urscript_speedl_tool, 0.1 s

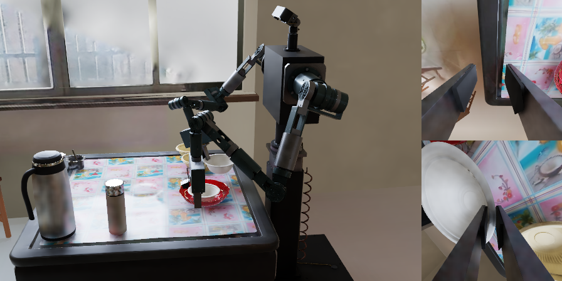R -21 788 1921, 35 92 -18, -81 40 44, 10. L -46 722 1362, 1 100 0, -10 0 100, 35. Camera 889, 0 34 94, 100 0 0

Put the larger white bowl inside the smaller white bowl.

speedl(in_tool([0.195, -0.091, -0.082, -0.03, 0.31, 0.54]), a=5) # right
rq_move(255) # right
speedl(in_tool([0.000, 0.000, 0.000, 0.00, 0.00, 0.00]), a=5) # left
rq_move(141) # left
